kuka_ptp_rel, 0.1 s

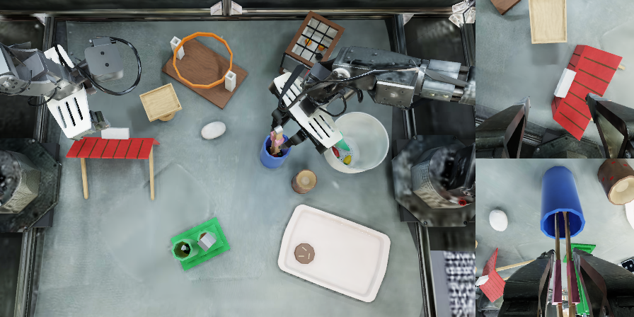R joints -21 -4 25 22 57 114, 63 -101 150, -22 32 -92, -82 -57 0, 17. L joints 26 -27 37 0 65 3, 119 238 181, 10 -24 -97, -92 -38 0, 64. Camera -122 -7 845, 21 -2 -98, -1 -100 2

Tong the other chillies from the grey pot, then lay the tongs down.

R: PTP_REL {A1 0.07, A2 -0.03, A3 -0.01, A4 -0.04, A5 0.02, A6 0.08}
R: GRIP(0.0)
L: GRIP(65.4)
